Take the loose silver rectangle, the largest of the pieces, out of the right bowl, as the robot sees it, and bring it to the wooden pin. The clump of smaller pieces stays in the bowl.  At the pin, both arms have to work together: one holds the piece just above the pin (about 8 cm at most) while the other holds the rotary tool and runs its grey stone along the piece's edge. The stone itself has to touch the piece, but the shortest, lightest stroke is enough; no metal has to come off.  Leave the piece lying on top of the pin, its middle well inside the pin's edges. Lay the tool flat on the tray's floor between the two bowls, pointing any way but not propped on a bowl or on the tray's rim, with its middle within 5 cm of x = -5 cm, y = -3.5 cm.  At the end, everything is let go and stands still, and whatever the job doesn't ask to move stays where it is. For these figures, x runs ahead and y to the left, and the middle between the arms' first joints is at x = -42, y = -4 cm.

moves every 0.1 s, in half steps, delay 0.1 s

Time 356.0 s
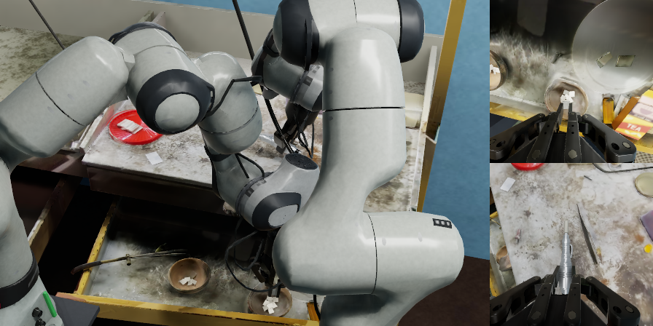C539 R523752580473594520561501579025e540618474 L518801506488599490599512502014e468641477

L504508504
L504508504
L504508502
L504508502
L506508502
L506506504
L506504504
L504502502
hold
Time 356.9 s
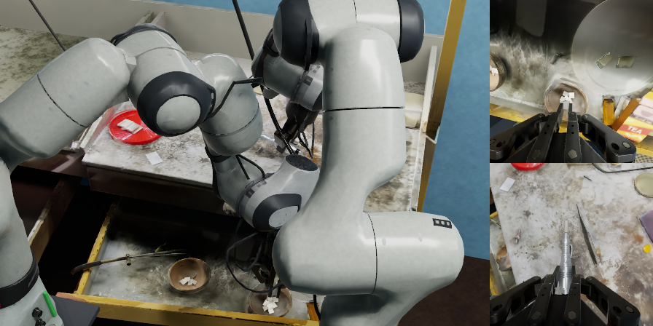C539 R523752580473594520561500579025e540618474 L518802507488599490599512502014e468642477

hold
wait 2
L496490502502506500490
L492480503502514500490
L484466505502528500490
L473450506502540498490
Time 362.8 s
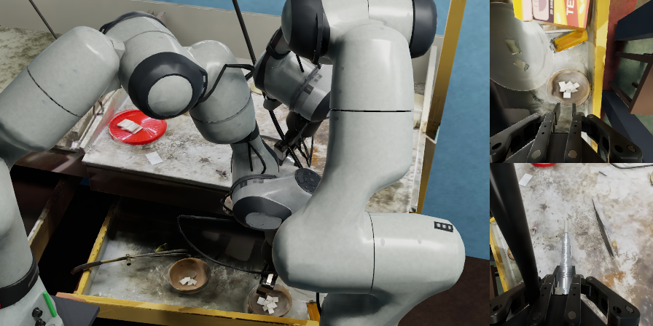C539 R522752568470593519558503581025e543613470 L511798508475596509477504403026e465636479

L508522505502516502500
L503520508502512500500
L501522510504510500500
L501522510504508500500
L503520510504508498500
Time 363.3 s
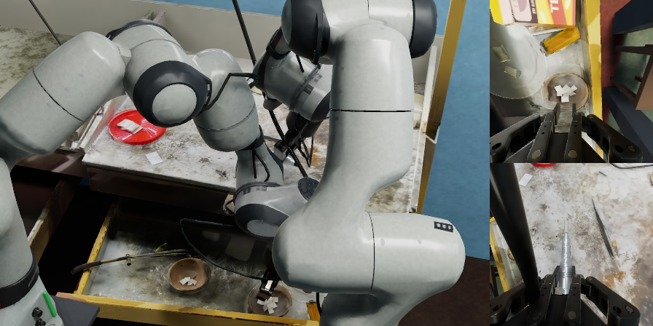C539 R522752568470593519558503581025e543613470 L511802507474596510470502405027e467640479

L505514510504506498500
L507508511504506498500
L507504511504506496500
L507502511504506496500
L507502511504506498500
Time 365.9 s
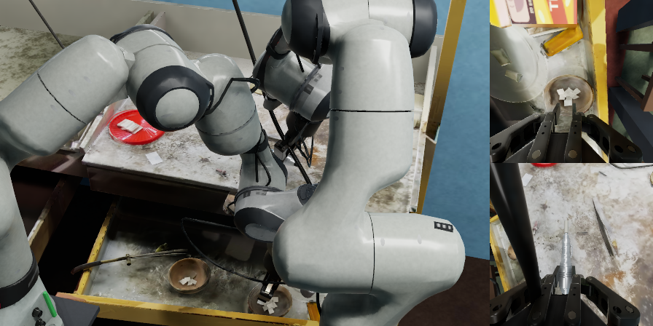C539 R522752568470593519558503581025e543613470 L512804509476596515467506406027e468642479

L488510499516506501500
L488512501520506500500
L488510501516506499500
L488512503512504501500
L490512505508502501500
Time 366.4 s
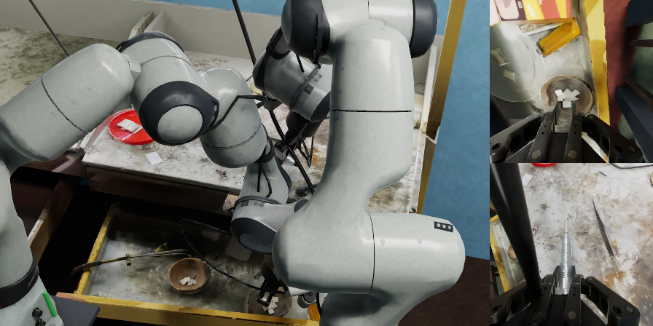C539 R522752568470593519558503581025e543613470 L511807508476594523465514407027e470644474

L491506509
L493502511
L495500510
L497498508
L498498506
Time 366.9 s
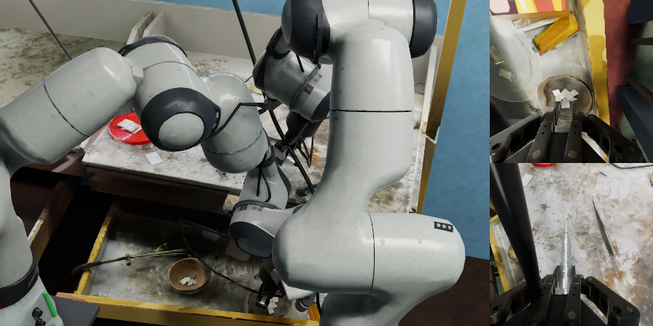C539 R522752568470593519558503581025e543613470 L510808508476594524465515408027e471645472

L498498506
L498498504
hold
hold
hold
hold
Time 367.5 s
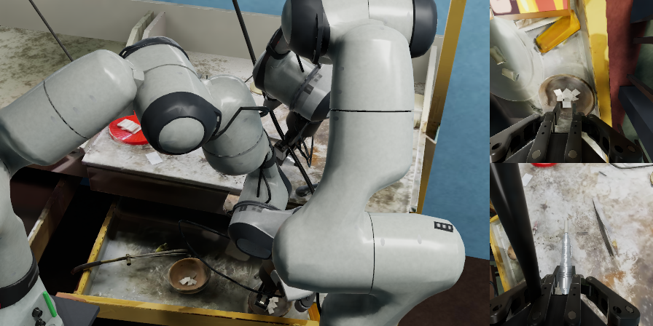C539 R522752568470593519558503581025e543613470 L510808509476594526464517408027e472645471

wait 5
L500500500498496500500
L500502500500494500500
L500504500500490500500
L500508500500488500500
L500510502500490500500
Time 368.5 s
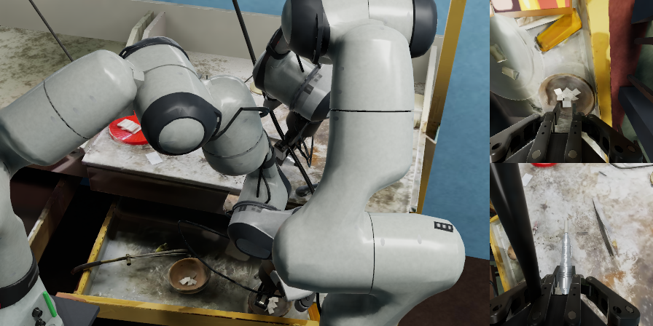C539 R522752568470593519558503581025e543613470 L510808509476593527466518408027e472645471

L498514502498492500500
L498514502498494502500
L500514502
L504512500
L504510498
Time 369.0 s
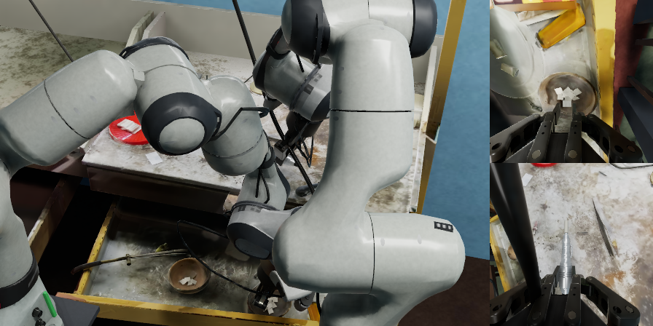C539 R522752568470593519558503581025e543613470 L509808509476593526468518407027e472645471

L504510498
L504510498
L504510498
L504510498
L502506498
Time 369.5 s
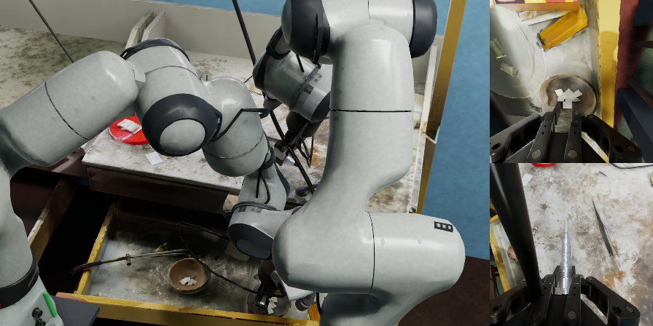C539 R522752568470593519558503581025e543613470 L510809509476594526470518406027e472646471

hold
hold
hold
hold
hold
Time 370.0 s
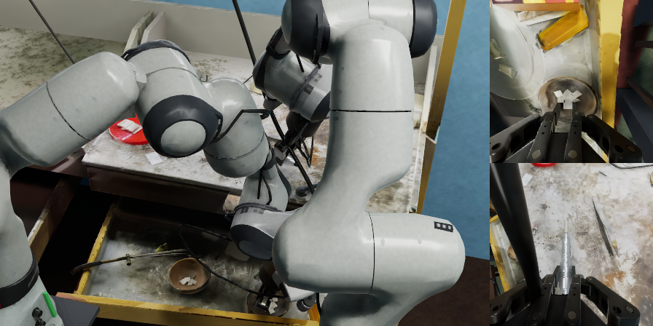C539 R522752568470593519558503581025e543613470 L510810509475593525470517406027e472647471

hold
hold
L498500500500500500483
L498500500500500500483
L498500500500500500483
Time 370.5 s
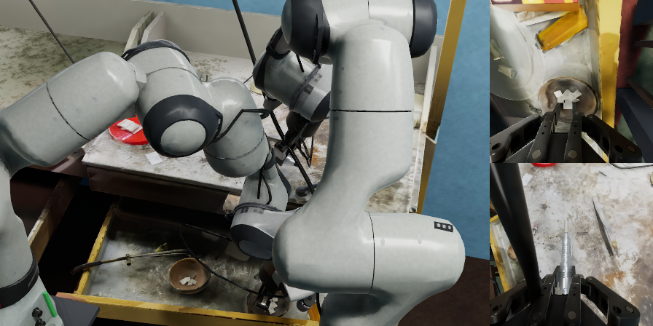C539 R522752568470593519558503581025e543613470 L510810509475593525470517406021e472647472

L500500500500500500493
L500500500500500500493
L500500500500500500493
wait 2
L496496502500500500484
L494492502
L490482503
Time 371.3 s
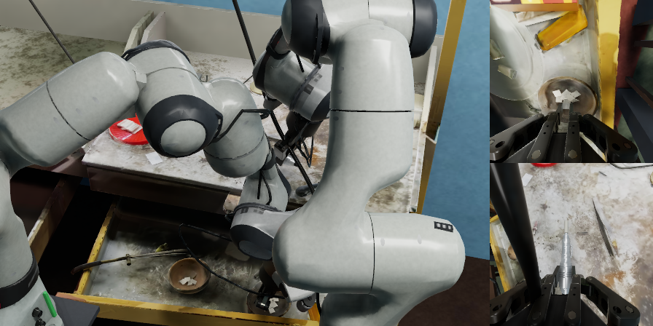C539 R522752568470593519558503581025e543613470 L510810509475594525470517406017e472646472

L488474503
L486462503
L486452503
L486442503
L488436501
L488440501
L486448499
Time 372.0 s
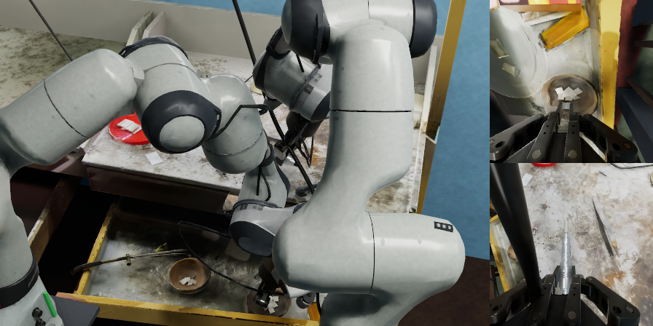C539 R522752568470593519558503581025e543613470 L510807510475594525470517406017e471645472

L486456497
L486464497
L486466497
L488466497
L490468499
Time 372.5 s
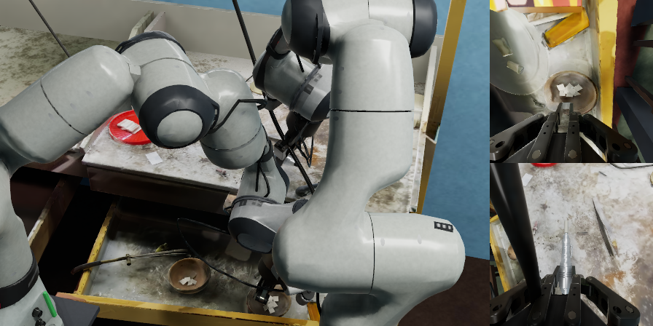C539 R522752568470593519558503581025e543613470 L509805510475594525470517406017e470642472

L494474500
L496484500
L498494500
hold
L502508502
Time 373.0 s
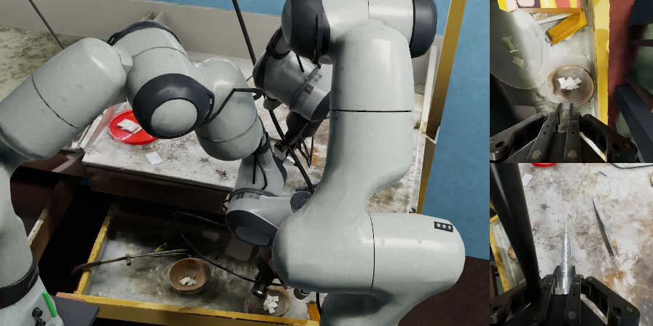C539 R522752568470593519558503581025e543613470 L508800509475594524470516406017e469638471

L504510502
L506508504
L506508504
L506508504
L506508504
L506508504
L506508504
L506508504
L506508504
L504506502
L504504502
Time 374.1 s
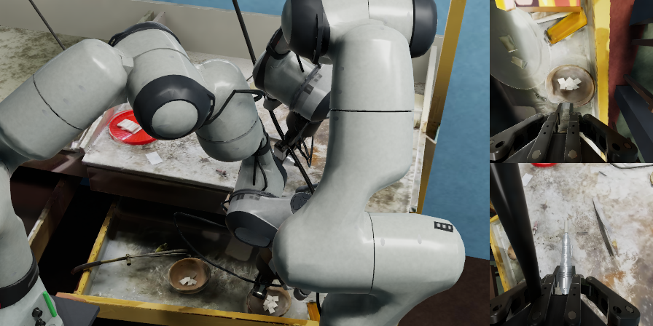C539 R522752568470593519558503581025e543613470 L508801510475594525470516406017e469639471

hold
hold
hold
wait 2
L492484501500502498490
L486470503498504496490
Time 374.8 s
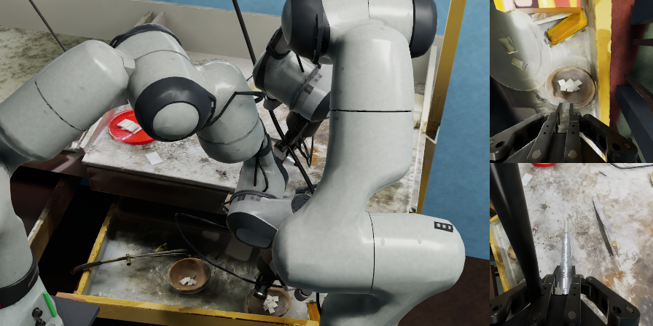C539 R522752568470593519558503581025e543613470 L508802510475593525469517406017e469639472

L469446510497506492490
L451422512495508488490
L447418510493506487490
R499500490 L433410511491508487490
R497498482502498502490 L427408512491510487490
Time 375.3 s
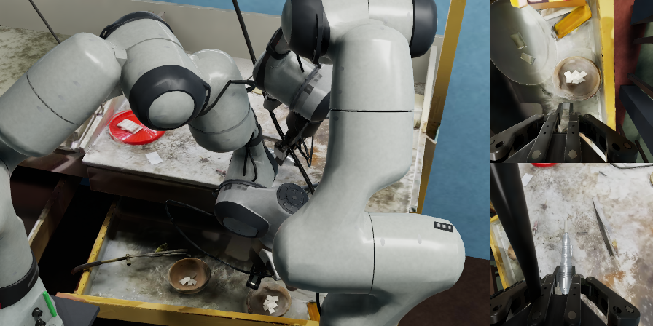C539 R522752568470593519558503581025e543613470 L505797514480595526466518408017e466634473

R498498476 L429416510491510487490
R497496460 L423416510489510487490
R498492446506496502490 L421416510489512487490
R499488440506496504490 L425420510489512487490
R498484432506494504490 L427416514489512485490
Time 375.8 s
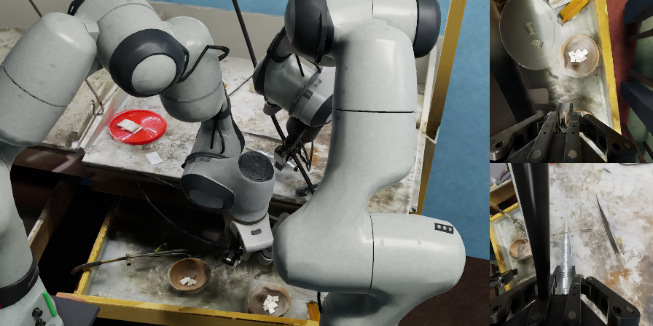C539 R521754564469593519558503581025e544612469 L494786519488597523461517409017e457622476

R500484428506496504490 L428414518489512485490
R501484434506496504490 L436416517491510485490
R502486432506496502490 L444412525491510485490
R502488430506496502490 L451410532491512485490
R501490436506496502490 L461414531491512485490
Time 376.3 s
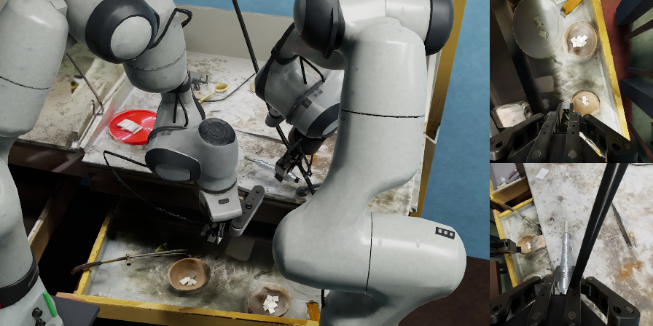C539 R521754554466592520556502583025e547608464 L484775527496598519456515412017e444612482

R501492434 L475414538491510485490
R504492432 L486414545491508485490
R503492438 L493422542491506487490
R503494436504498502490 L498424546491506491490
R505494436 L504428548493506493490
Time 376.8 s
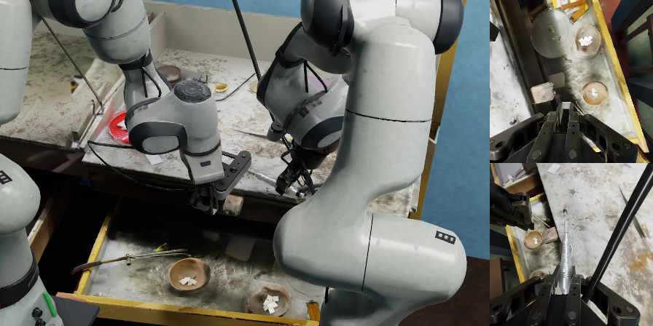C539 R522755544465591521555502584025e549605461 L481763538506599514451515414016e428606488

R505494440 L510434547493506493490
R507496438 L525448536494504496490
R505496442 L532462523496504498500
R502494446504498500490 L537474511
R500500500500500500490 L500500500500500500500
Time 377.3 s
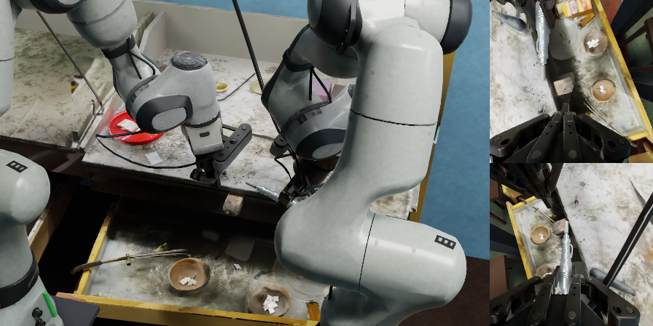C539 R523757534464591521555502584025e551604459 L484755547511599512448516416000e419604491

R500500500 L500500500
R499498508 L492504497
R496500504 L498502496
R496500504 L500502494
R496500504 L502502494
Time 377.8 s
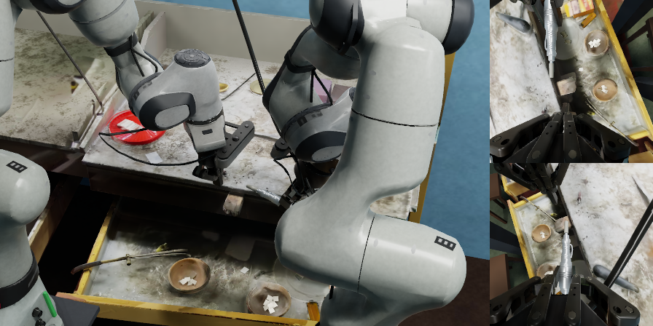C539 R523757532464591521554502584025e551604458 L485754548510599512448516416000e420604491

R495490510 L498504476500502500514
R495478514 L493506459498502502505
R494464528502500500490 L487510433498502504514
R493450538504500502490 L481510414500502506500
R491448535 L479504418500500506509
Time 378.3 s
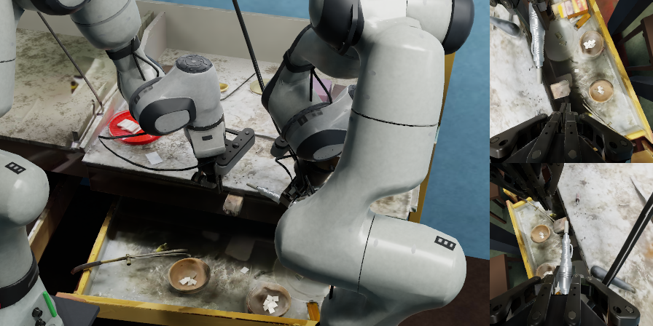C539 R523756534465591521555502584025e551603458 L485757543509599510445513417009e421604490

R490452543 L477502414502500506512
R492458552502498502490 L477500414503500506510
R492468550 L478494428504500504509
R491478557 L489512435503500506500
R493486564 L503530444505502506500
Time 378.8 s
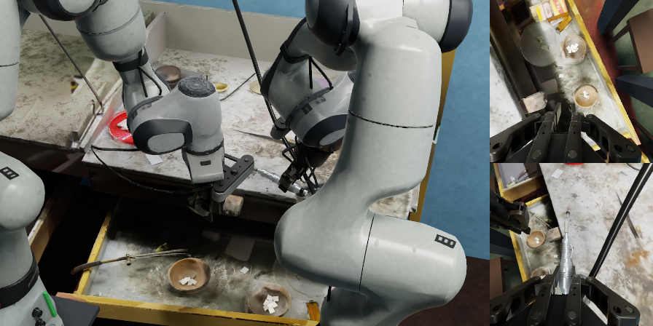C539 R523750543465591523554500584025e550602457 L482762528504600508442509419024e426603486

R493492558 L508532456505500506500
R493500564 L521552466504500504500
R494506570 L532572475502502504500
R495510564 L535572489
R494510570 L541584495500502504500
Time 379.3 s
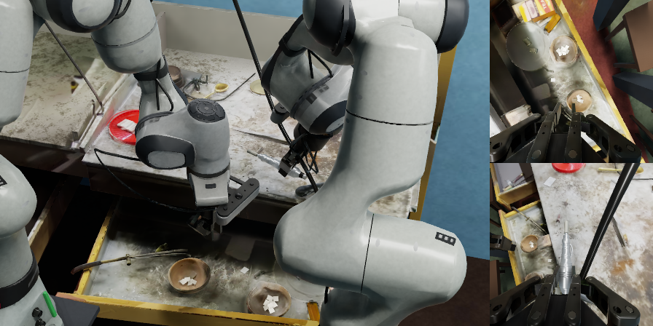C539 R523747552465591524554499584025e549604458 L483767520500599510440508420024e432605484

R494510572 L546592496500502504500
R495508566 L542582497
R494508548 L544586500502502502500
R494510530 L546588500504502502500
R495510514 L540572503
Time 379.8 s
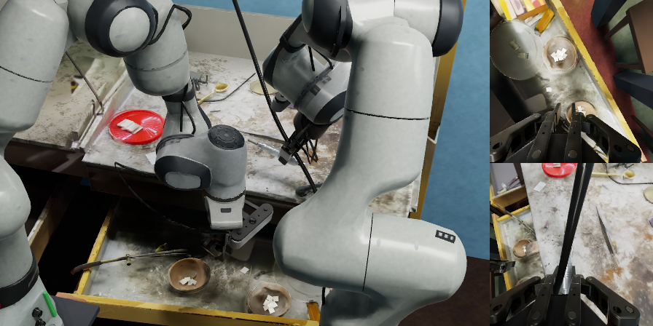C539 R523747563464590524554499584025e550608464 L490783518496599510437505422024e445617488

R495508508 L543574512502500502500
R496506506 L544578522
R496506506 L541574539502498500500
R496506506 L534570545
R498506504 L527556540
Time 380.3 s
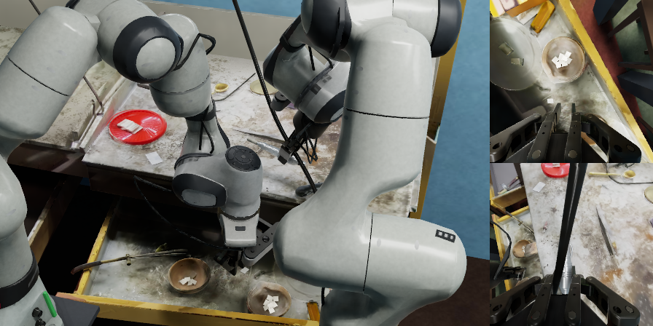C539 R523747564464590523554500584025e549609465 L497795520495599511435505424024e454629491

R498504502 L519544540
L513534537
L509526533
L510522527
L507516517
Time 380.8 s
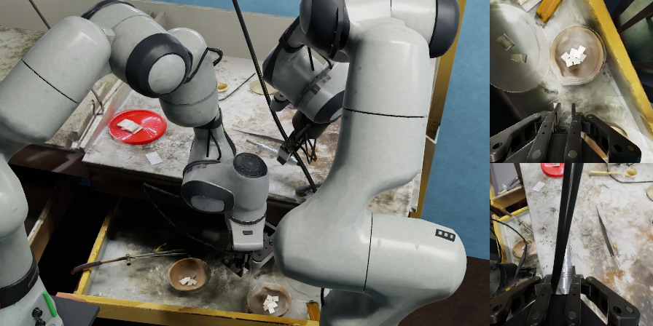C539 R523748564464590522554501584025e549609466 L500803526495599512436506423024e456638495

L505514512
L503512512
L503512514
L503512516
L503512514
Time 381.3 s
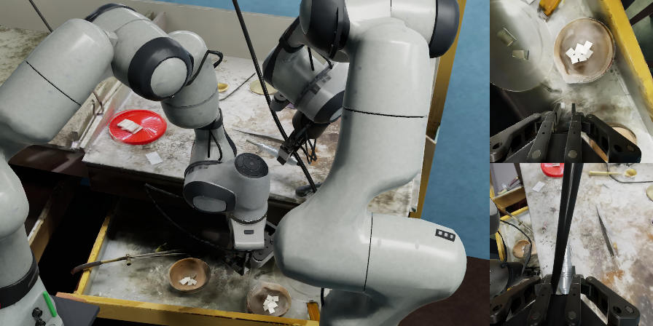C539 R523748564464590522554501584025e549609466 L500805529495599512436506423024e456640496

L501510508
L502508504
L502506500
L502504498
L502504498
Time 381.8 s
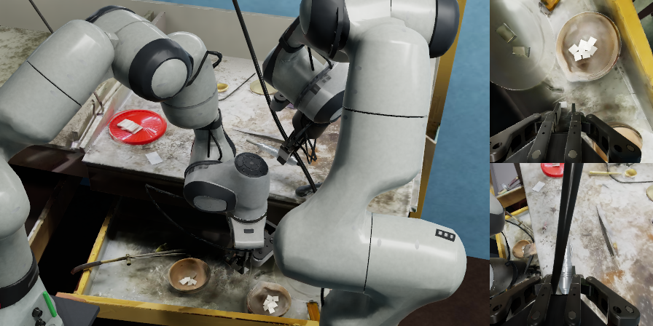C539 R523748564464590522554501584025e549609466 L500806531495599512436506423024e456641497

hold
hold
hold
hold
hold
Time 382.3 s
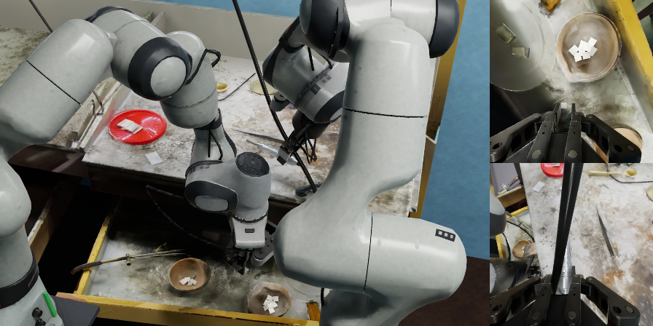C539 R523748564464590522554501584025e549609466 L500806531494599511436505423024e455642498

hold
hold
hold
hold
hold
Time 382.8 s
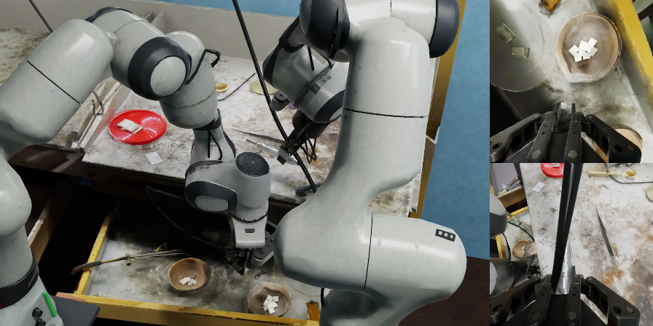C539 R523748564464590523554501584025e549609466 L500807531494599511436505423024e455642499

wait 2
L500500504500500502505
L500502506500498502505
L499508512502496502507
L501512518
L500516520502494502500
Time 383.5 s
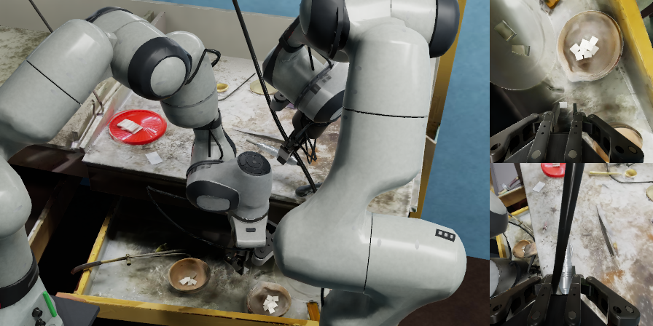C539 R523748564464590522554501584025e549609465 L500807531493599511437504422030e455642499

L498520522502494502500
L499516518
L499516516
L497516512
L497516512
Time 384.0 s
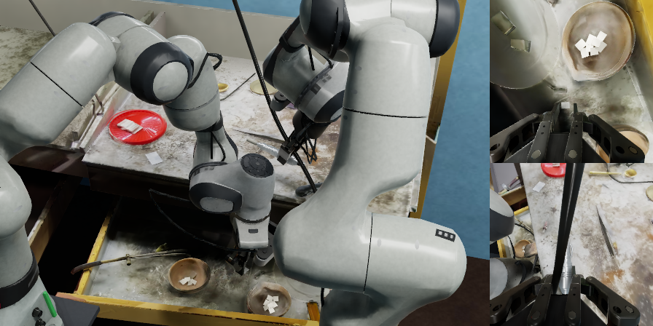C539 R523748564464590522554501584025e549609465 L500809533492599511439504421031e456645499

L497516512
L497516510
L497516510
L497512510
L499508510
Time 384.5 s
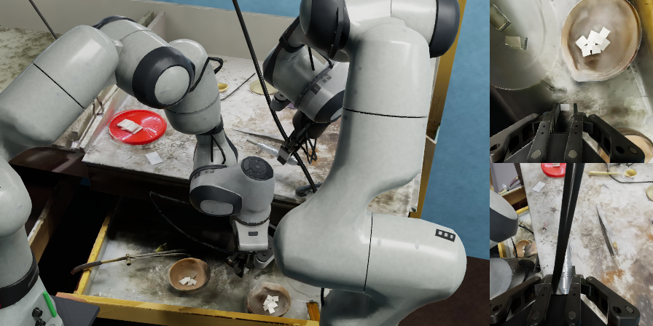C539 R523748564464590522554501584025e549609465 L500811534491599511439504421031e456647500

L497508510
L497508508
L497508508
L497508508
L497508508
L497508508
L498508506
L498508506
L498508504
L498508504
L498508504
L498508502
L498506502
L498506504500496498500
L496506504
L494504503502494496500
L494506503502494496500
L494508503502494498500
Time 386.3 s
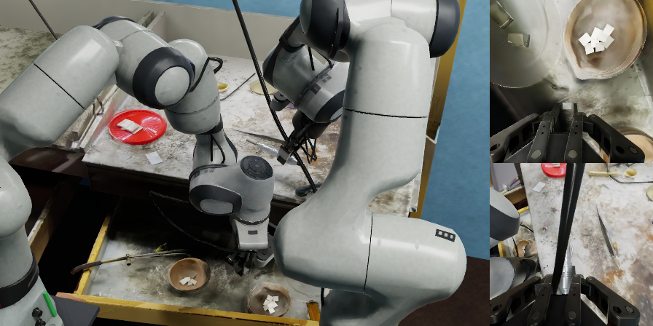C539 R523748564464590522554501584025e549609465 L500811535492599512439505421031e456647500

L494510498502494498500
L496514496
L496514496
L496514496
L496514496
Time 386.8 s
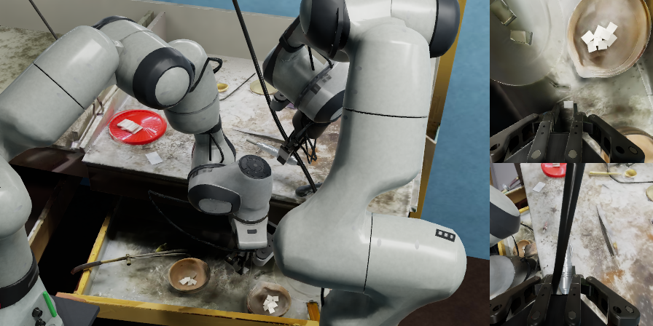C539 R523748564464590522554501584025e549609465 L500811536492599512440505420031e456647500

L496514496
L496514496
L496514496
L496514496
L496514496
L496514496500496500469
L496514496500496500469
L496514496500496500469
L500500500500500500484
L500500500500500500483
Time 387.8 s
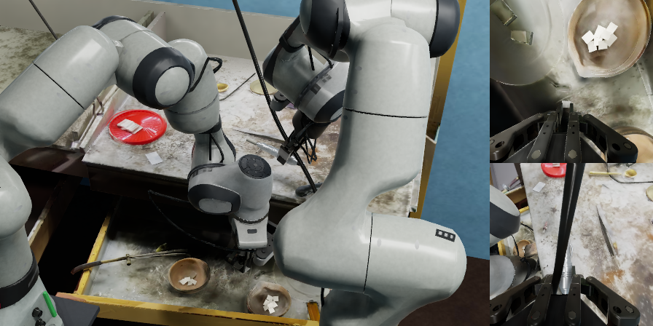C539 R523748564464590522554501584025e549609465 L500811536492599512440505420017e456647500

L500498500500500500483
L500496500
L498494498
L498492498
L498490498
L498488496
L498486496
L498484496
L496482496
L497482494
L497480494
L497480494
L497476494
L497472492
L497464484
L498458478
L499450468
L499442458
L498436454
L496432452
L495440459
L492448469
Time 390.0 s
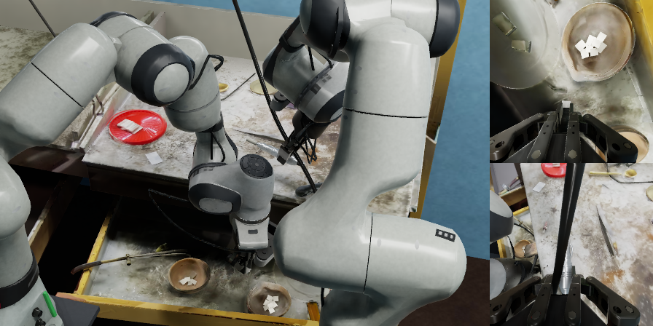C539 R523748564464590522554501584025e549609465 L501808533492599512439505421017e456644498

L492456477
L492460481
L492464481
L491464483
L493464483
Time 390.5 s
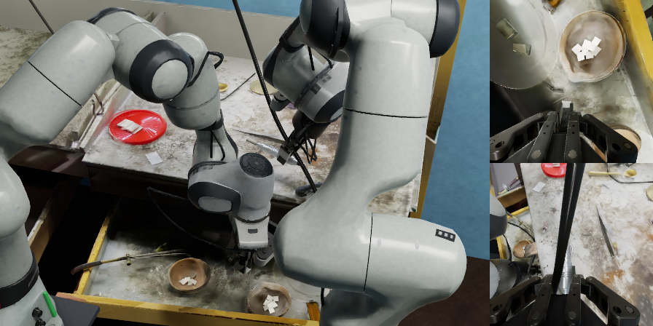C539 R523748564464590522554501584025e549609465 L500806531492599512439505421017e456641497

L495470488
L497480492
L498492496
hold
L500508504
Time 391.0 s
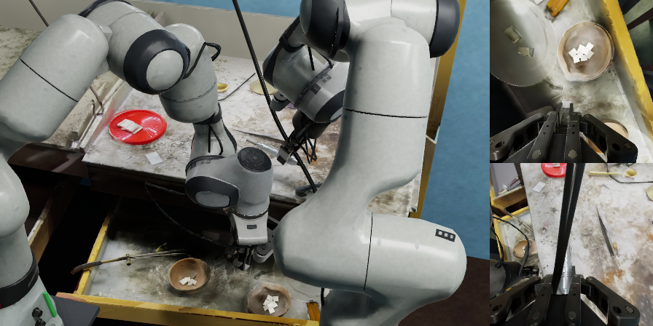C539 R523748564464590522554501584025e549609465 L500801529492599512440505420017e455637495

L500510506
L502510506
L502510506
L504510504
L504510504
L504510504
L504508504
L506508504
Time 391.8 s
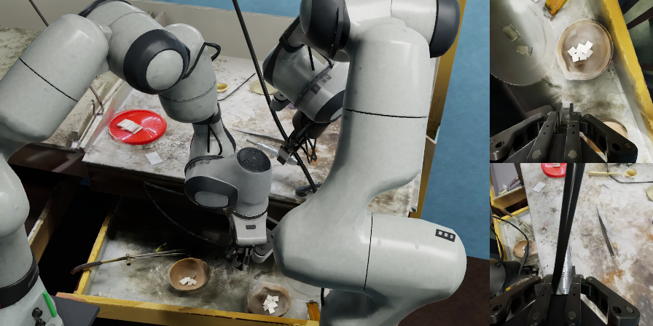C539 R523748564464590522554501584025e549609465 L499801529492599512440505420017e455637495

L506506504
L506504504
L504500502
hold
hold
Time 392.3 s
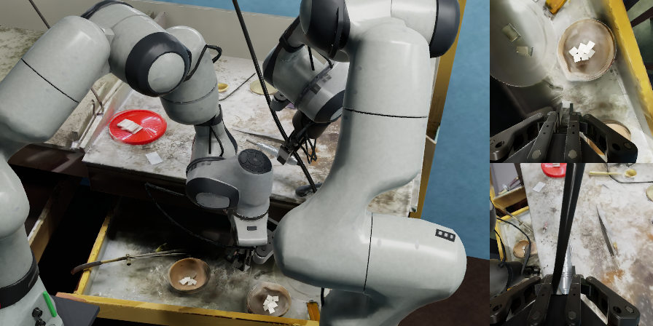C539 R523748564464590522554501584025e549609465 L500802529492599512440505420017e456638496

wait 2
L493490489
L489482483
L479468466
L470452451
L458432444
L452414444500500498490
